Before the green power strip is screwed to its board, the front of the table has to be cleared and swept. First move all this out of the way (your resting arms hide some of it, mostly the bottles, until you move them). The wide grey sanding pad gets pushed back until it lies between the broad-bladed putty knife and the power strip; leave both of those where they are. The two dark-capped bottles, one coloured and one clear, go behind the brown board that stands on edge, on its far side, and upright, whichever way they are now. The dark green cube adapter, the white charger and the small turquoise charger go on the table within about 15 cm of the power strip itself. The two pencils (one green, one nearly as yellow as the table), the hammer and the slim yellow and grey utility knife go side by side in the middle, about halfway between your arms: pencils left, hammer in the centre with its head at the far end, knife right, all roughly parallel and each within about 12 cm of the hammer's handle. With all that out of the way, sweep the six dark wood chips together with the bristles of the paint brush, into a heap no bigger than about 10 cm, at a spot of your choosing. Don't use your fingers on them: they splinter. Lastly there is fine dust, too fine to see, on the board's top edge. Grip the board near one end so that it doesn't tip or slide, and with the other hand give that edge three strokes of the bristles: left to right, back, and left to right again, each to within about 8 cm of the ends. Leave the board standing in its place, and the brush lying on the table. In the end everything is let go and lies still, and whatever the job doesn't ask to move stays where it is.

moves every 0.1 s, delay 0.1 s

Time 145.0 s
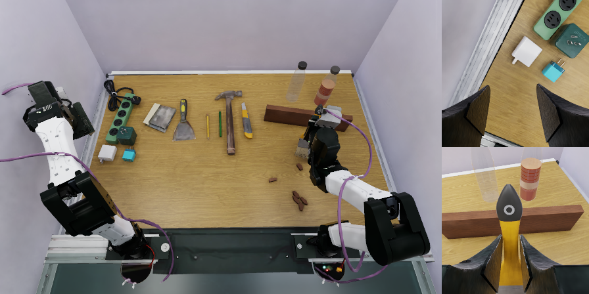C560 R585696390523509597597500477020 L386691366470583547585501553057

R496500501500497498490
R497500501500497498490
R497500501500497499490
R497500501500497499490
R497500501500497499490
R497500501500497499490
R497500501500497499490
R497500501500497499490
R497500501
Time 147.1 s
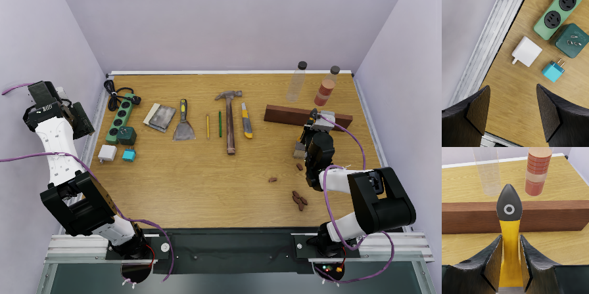C560 R584706393519507598598499481020 L386691366470583547585501553057

R497511469493502501490
R496517456490503500490
R494522450488504500490
R496523449487504500490
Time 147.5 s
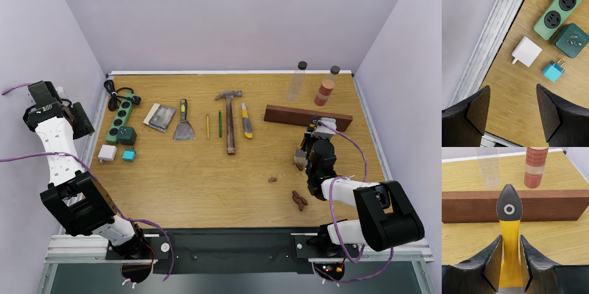C560 R582707383518510598598499482020 L386691366470583547585501553057

R499525448486505500490
R502524451486505499490
R503522454486506498490
R503518461488505498490
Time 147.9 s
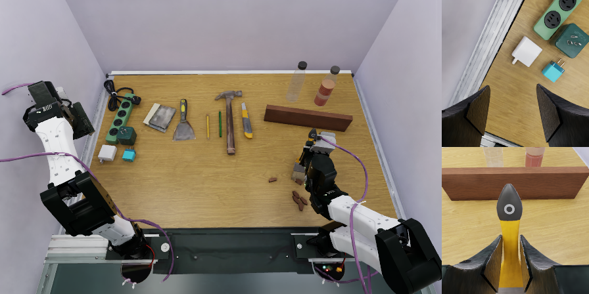C560 R579708368517516597598499482020 L386691366470583547585501553057

R502513466490504498490
R503511475492504498490
R502509482494503499490
R504503489495504498490
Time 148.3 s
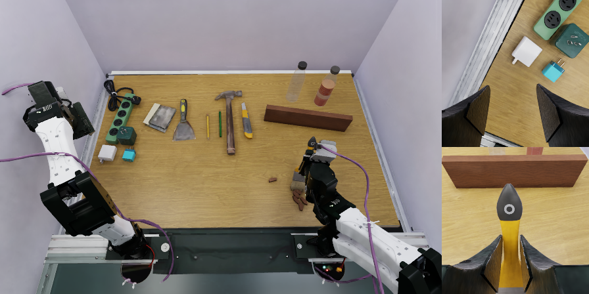C560 R578707362517517597599500483020 L386691366470583547585501553057

R504495493495503498490
R499475496496499498490
R493454498498495499490
R470442505501481501490
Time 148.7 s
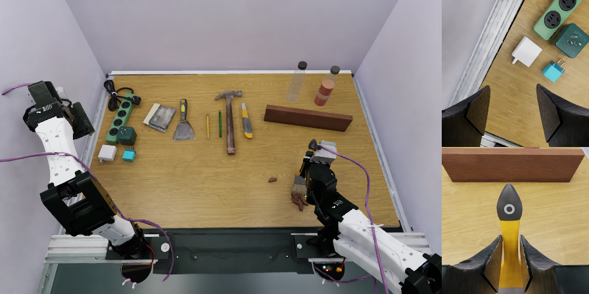C560 R578703361517520597599499483020 L386691366470583547585501553057

R449447508502468501490
R425472511501455499490
R409489513501446498490
R399498515504442499490
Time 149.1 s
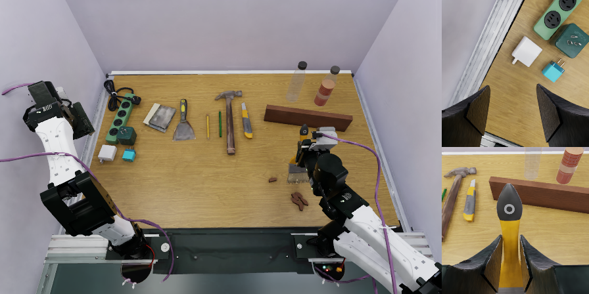C560 R561692365483517597599501517020 L386691366470583547585501553057

R394492516508439503490
R405486512512445507490
R418483509515451510490
R444476504516466511490
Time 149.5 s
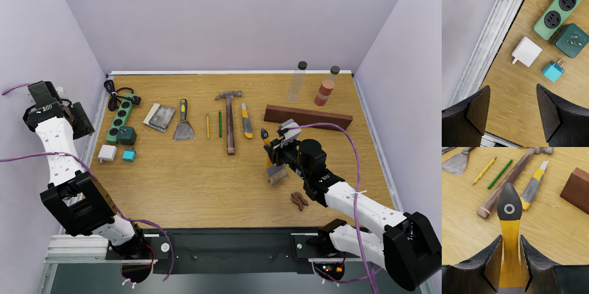C560 R535704369439524575578504562020 L386691366470583547585501553057

R463475503515477509490
R478470502514487508490
R487471503511493506490
R492478503508496504490
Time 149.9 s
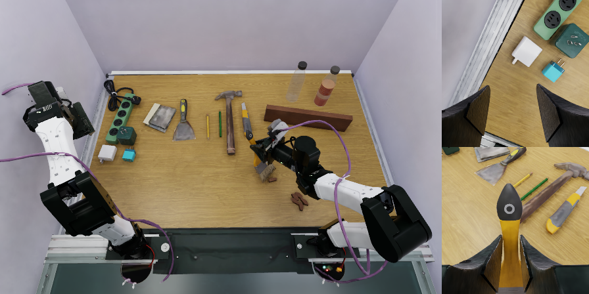C560 R526701369425513565565502576020 L386691366470583547585501553057

R495484503505498502490
R496487503503499502490
R497489503
R497489503
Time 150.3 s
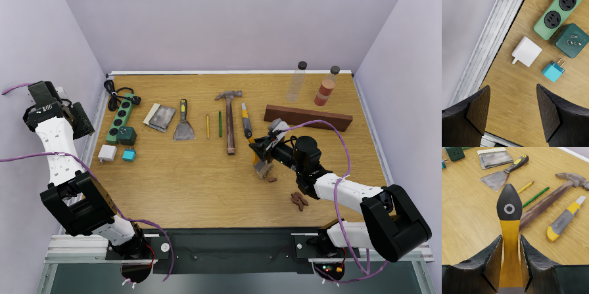C560 R526700369424511564564501577020 L386691366470583547585501553057

R497489503
R497489503
R497489503
R497489503
R497490503
R498492502
R499495501
R499498500
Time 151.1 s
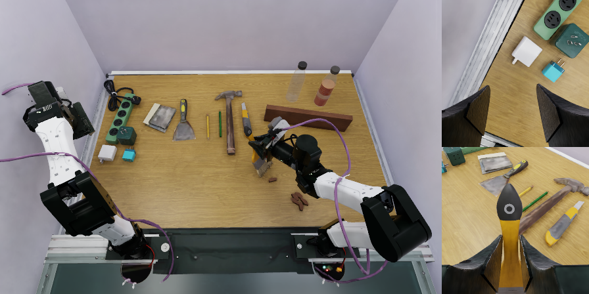C560 R525698370424509564564501577020 L386691366470583547585501553057

hold
hold
hold
hold
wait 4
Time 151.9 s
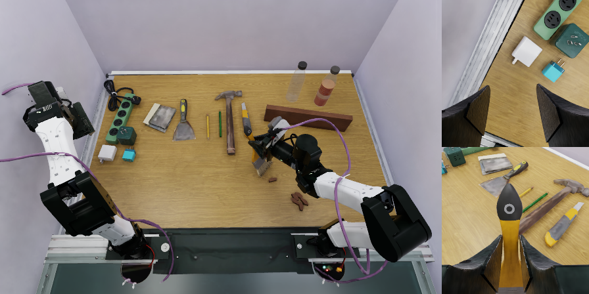C560 R525697370424509564564500577020 L386691366470583547585501553057

hold
R499502501505500504490 L506501502501502499500
R499504501510500508490 L512501504502505499500
R500520500507500507490 L532502512506512497500
R503537495501499503490 L550502519510519495500
R506531490498499500490 L572499529515527492500
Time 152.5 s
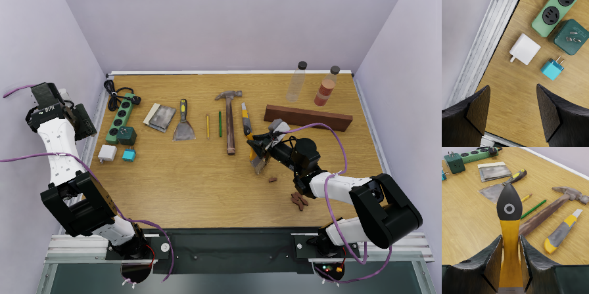C560 R524704371423503564564500577020 L395694367477584550590498544057

R508520487497499498490 L582496536519532491500
R517516479496498497490 L587496540521535490500
R524520471493498494490 L589497542522536489500
R533526463490498492490 L590496542523536489500
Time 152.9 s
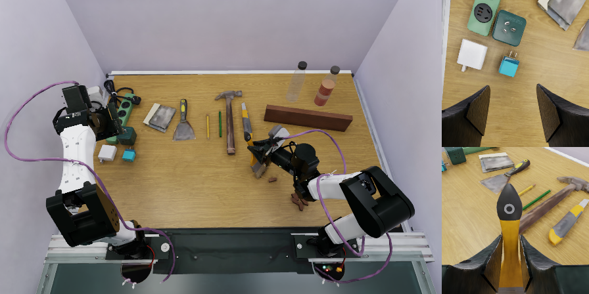C560 R527705368423504563563501577020 L417697375501578563597485517057

R535531458488497491490 L590494543523536489500
R534534458487497490490 L591491542524537488500
R533537459485497490490 L591491543524537488500
R528534463486497491490 L591497542523537487500
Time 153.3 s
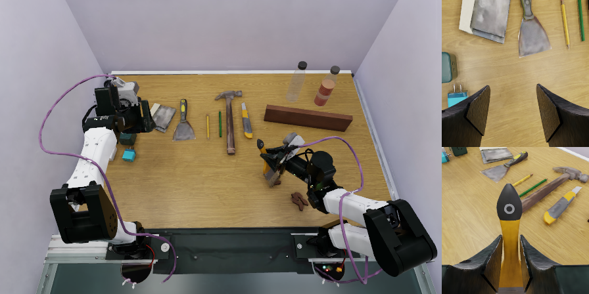C560 R538704360423507564564500577020 L443697386531564570595475480057

R525533467486498492490 L592500540522537488500
R517530474488498494490 L593498538522538487500
R512528480490499495490 L594494537523538487500
R507523485490499496490 L594488538525539486500
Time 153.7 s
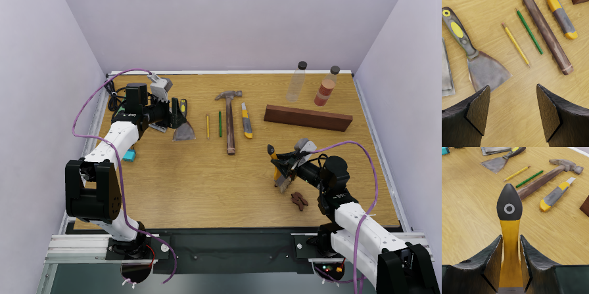C560 R544702355424509564564499577020 L469704396561551561579469447057

R504518488491499496490 L594479540528539486500
R503497490492501497490 L594476538529539485500
R502475493494503497490 L594478534528539485500
R503451501497512498490 L593483530526539485500
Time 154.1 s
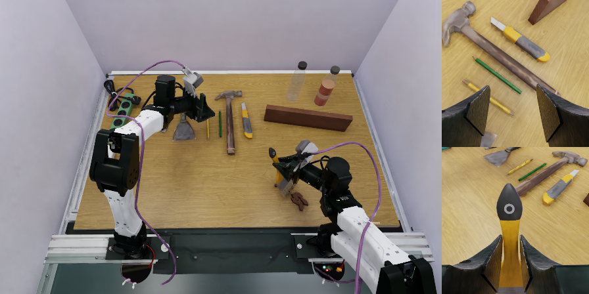C560 R545700353424512564564500577020 L497705410584532544552473419057

R505443506497520498490 L591488526525540486500
R511459524494532498490 L583497521523538487500
R521475543492543498490 L576505516521537488500
R532494569492551498490 L556517507516531490500
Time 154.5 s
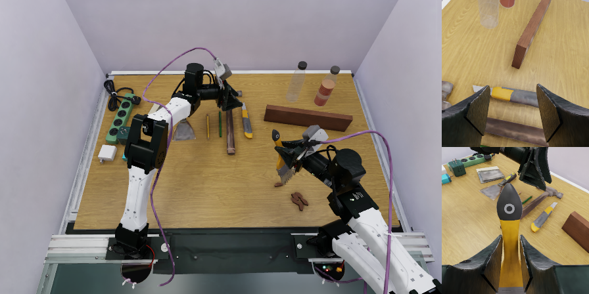C560 R543673356435502576576496565020 L525705422598514517519488403057

R538503584494556498490 L540527501512525493500
R543499591500558498490 L520529493506517496500
R542485590507557500490 L509522492504512498500
R541471587512555501490 L503510492502508499500
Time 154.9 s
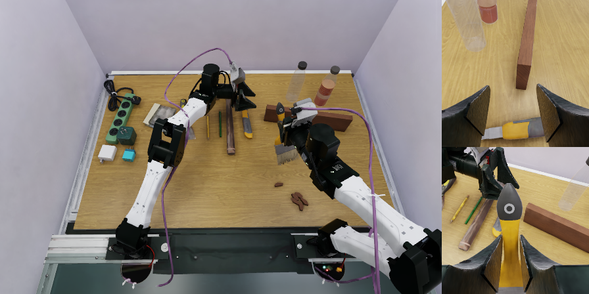C560 R551679383479515597597493522020 L535715424600508501501494400057

R541461584516555503490 L502499494504506498500
R540463582516555502490 L501496496504504498500
R542470578513555501490 L501499496503504499500
R542478567510551500490 L501499496503504499500
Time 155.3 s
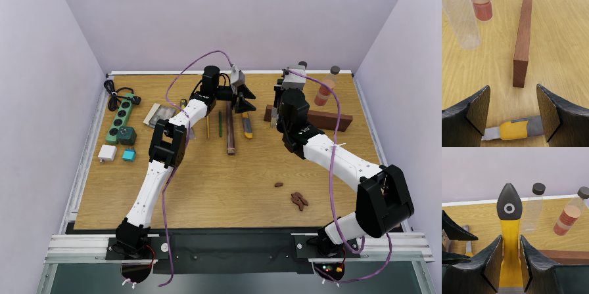C560 R557668413526501597597495474020 L535715424600507499499496400057

R542484557507547500490 L501500496502504499500
R535491534504537499490 L501499496502503499500
R526497519501528498490 L501500496502503499500
R518504502497517498490 L501500496502503499500
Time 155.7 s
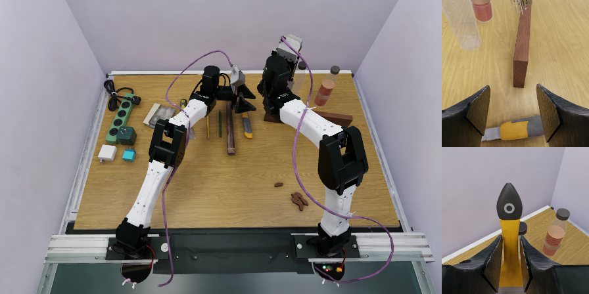C560 R565662431559492580580502441020 L535715424600507498499496400057

R512506497496511497490 L501500497502503499500
R509507495495507497490 L501500496502503499500
R507509497495505497490 L501500496502503499500
R505509498495503497490 L501500496502503499500
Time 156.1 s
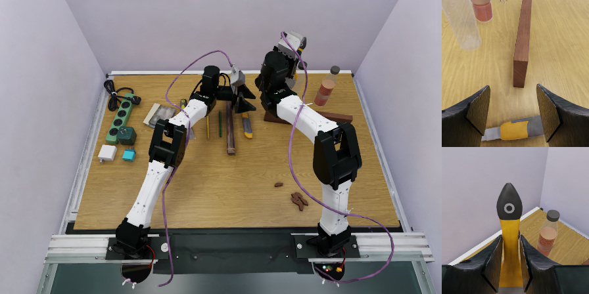C560 R567661430565492576576502435020 L535715424600507498499496400057

R504510499495502497490 L501500496502503499500
R504510500495502497490 L501500497502503499500
R504510500495502497490 L501500497501503499500
R504510500495502497490 L501501497
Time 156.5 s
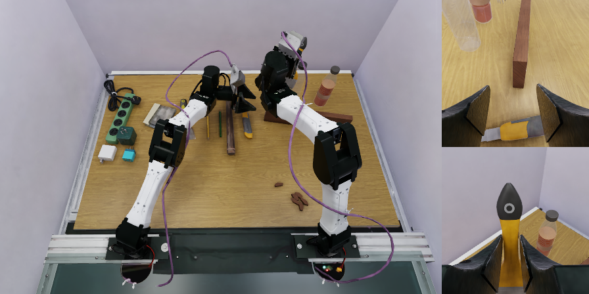C560 R567661430565492575576503435020 L535714423600507497498497400057

R504510500495502497490 L501501498
R504510500495502497490
R504510500495502497490 L501502499
R502510500496502498490 L501502499
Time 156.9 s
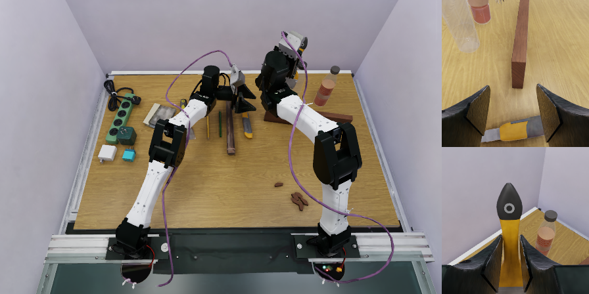C560 R568661430566492575575501434020 L535714423600507497497497400057

R501509500496501498490 L501502499
R500507500497500499490
R500506500497500499490 L501501499
R500505500497500499490 L501502499
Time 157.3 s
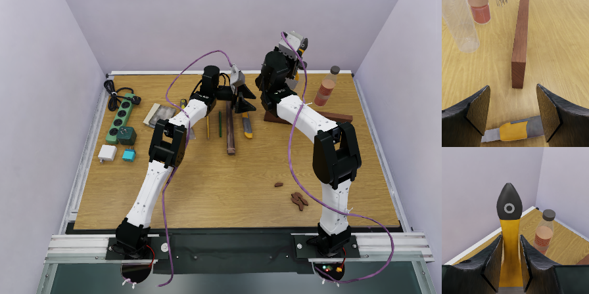C560 R568662430566492574575500433020 L535714423600507497497497400057

R500505500497500499490 L501502499
R500505500497500499490
R500505500
R500504500 L501502500
R500504500 L501502500
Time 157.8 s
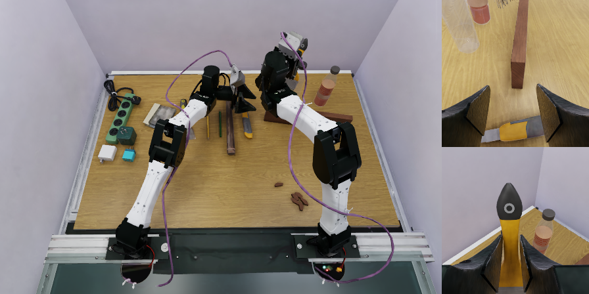C560 R568662430566493574575499433020 L535714423600506496496497400057

R499504499 L501502500
R500504500
R500504500
R500504500
R497504495498497499490
R494503490497493499490
R484509474496482499490
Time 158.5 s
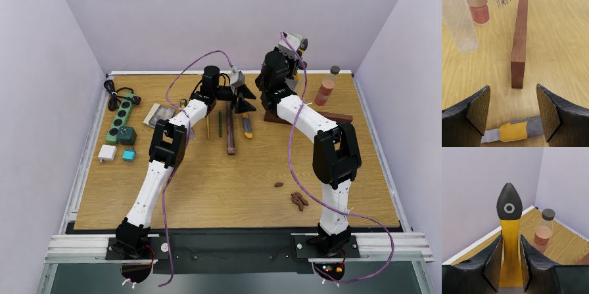C560 R568665429565494576576497435020 L535714423600506496496498400057

R476512457496472500490
R465509439497460502490
R452503431500451505490
R445507428499445506490
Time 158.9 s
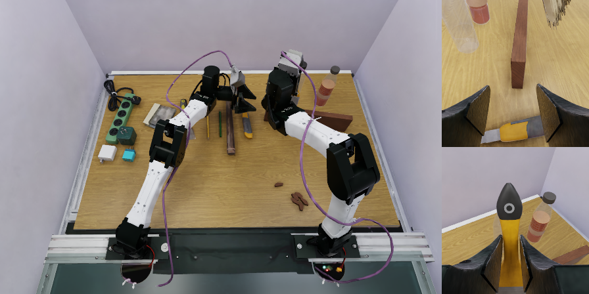C560 R564671414543500590590491457020 L535714423600506496496498400057

R442517428497442506490
R440526429495441504490
R438533427494440503490
R438539427493440502490
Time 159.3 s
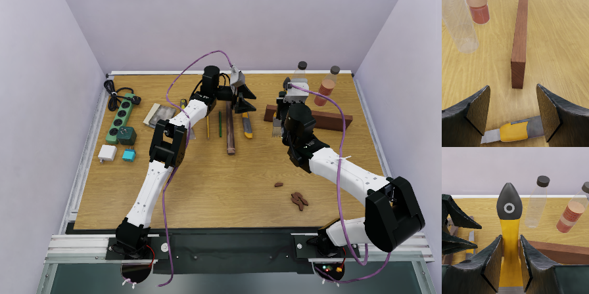C560 R552676393493504600600494507020 L535714423600506496496498400057

R439543426492441502490
R448546437493449502490
R458547448494457502490
R473539465496470503490
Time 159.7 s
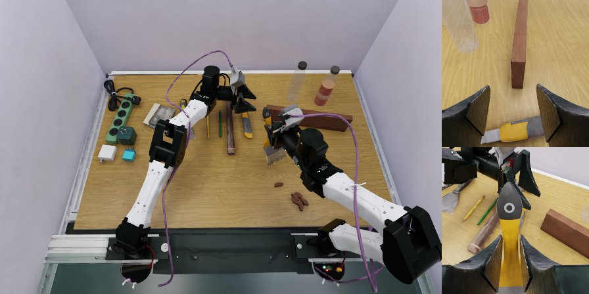C560 R537691375446513583584497554020 L535714423600506496496498400057

R482526478500480504490
R487509488503488505490
R491500492504493505490
R494495494504495504490
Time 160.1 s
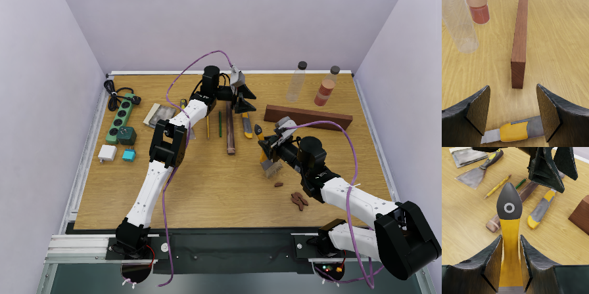C560 R534698370435515575576500565020 L535714423600506496496498400057

R496495495503497504490
R497498495502497503490
R498499495502498502490
R498500495501498502490
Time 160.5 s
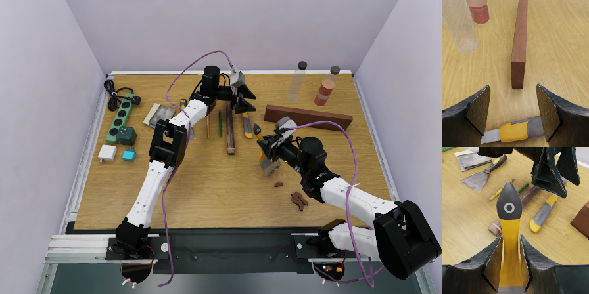C560 R533697370434513574575499566020 L535714423600506496496498400057

R498500495501498502490
R498500495501498502490
R498500495501498502490
R498500495501499502490
R498500495501499502490
R499500495
R500500496
R499500496
R499500496
R499500496
R499500496
R499500496
R499500496
R499500496
R499500496
R499500496
R499499497
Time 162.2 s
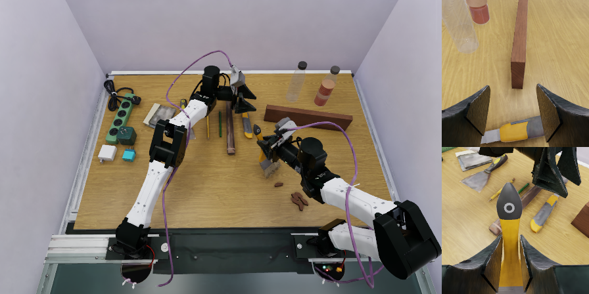C560 R533697370434512574575500566020 L535714423600506496496498400057

R499499497
R498501496505498505490
R497503495508497507490
R498514495507498506490
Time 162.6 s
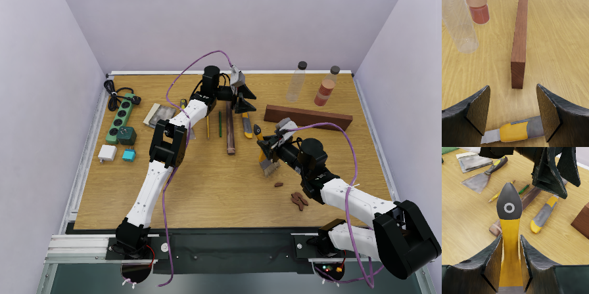C560 R533698369433509574574500567020 L535714423600506496496498400057

R498520497505498504490
R498518498503499503490
R499516498502499502490
R501510495501499502490
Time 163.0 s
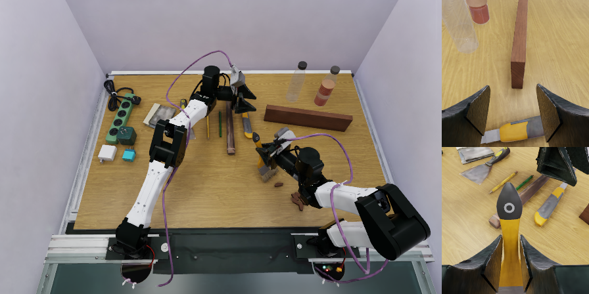C560 R533707369433509574574500567020 L535714423600506496496498400057

R504511492499499500490
R510515484496499497490
R515521478493498496490
R521527470490498494490
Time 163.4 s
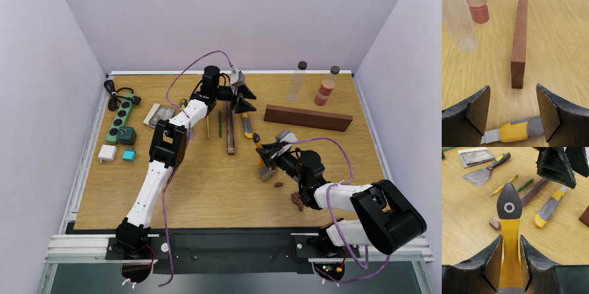C560 R534706367432506574574500568020 L535714423600506496496498400057

R523532467488498493490
R522534465487498492490
R522536464486497491490
R520532468487498492490
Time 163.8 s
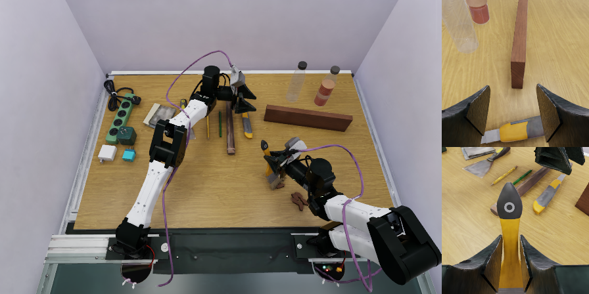C560 R542708359433509573574500568020 L535714423600506496496498400057

R519528472488498493490
R513522479491498494490
R509517485493499495490
R504509490494498496490
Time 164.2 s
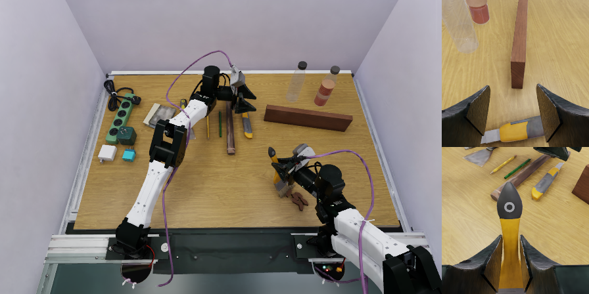C560 R546708354433512573574500567020 L535714423600506496496498400057

R502501492495498497490
R502476496496501497490
R501452499497504498490
R503429511501515498490
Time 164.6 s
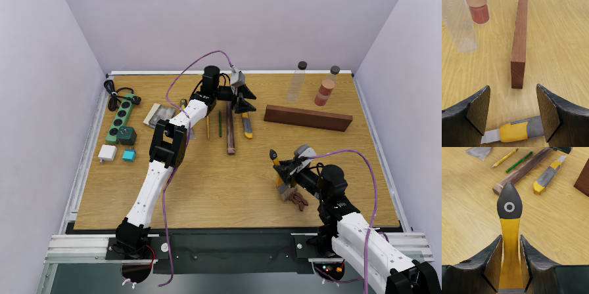C560 R546698354434513574575500566020 L535714423600506496496498400057

R507424520501525498490
R515441541499538498490
R527456562497548498490
R537472583499555498490
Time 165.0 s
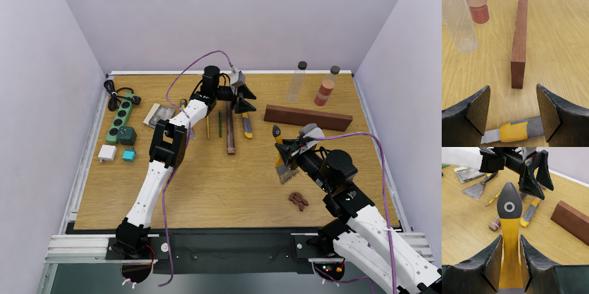C560 R545676362451508587587497550020 L535714423600506496496498400057

R541475591503557499490
R542469593510557501490
R541460593515556503490
R542453592519555504490
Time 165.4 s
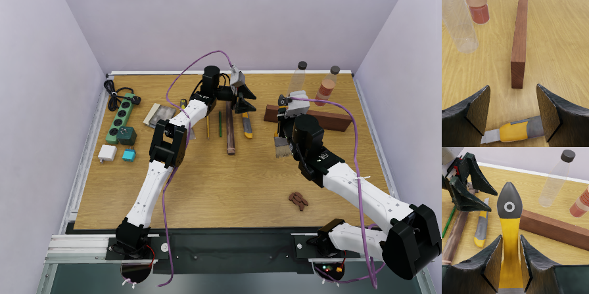C560 R553678392499514599599489502020 L535714423600506496496497400057

R543454591519555504490
R541460580517552503490
R538467570514549502490
R531475545510538501490
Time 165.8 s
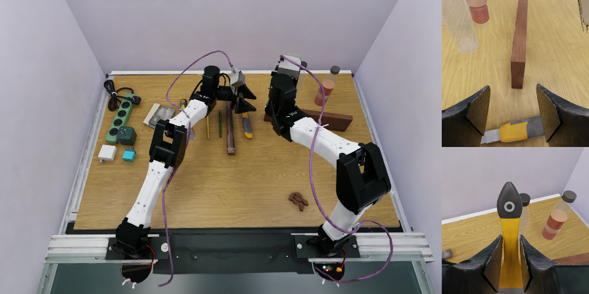C560 R562669424546499589589494454020 L535714423600506496496497400057

R526482526506529501490
R519488505503518500490
R512489497501511500490
R507493495500506499490
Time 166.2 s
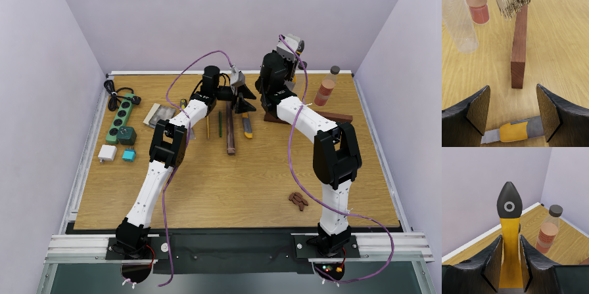C560 R567665431564495577577499436020 L535714423600506496496497400057

R504495497499504499490
R503495498
R502496499
R502496499
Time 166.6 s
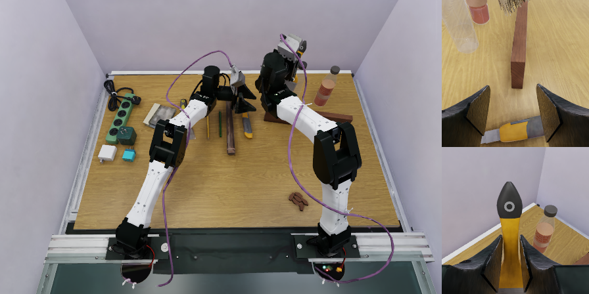C560 R568665430565495576576498435020 L535714423600506496496497400057

R502496499
R501496499
R501496499
R502496499
R501496499
R501496499
R501496499
R501496499
R501496499
R501497500
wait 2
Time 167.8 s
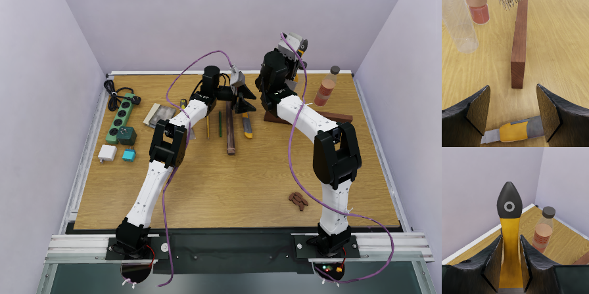C560 R568663430566494575575499434020 L535714423600506496496497400057

R500503500
R500503500
R500503500
R500503500
R500503501
R500503501
R500506500 L503504499
R500508500 L506509498
R499514500499500499490 L516517496501501500500
R499521500500500498490 L526525495
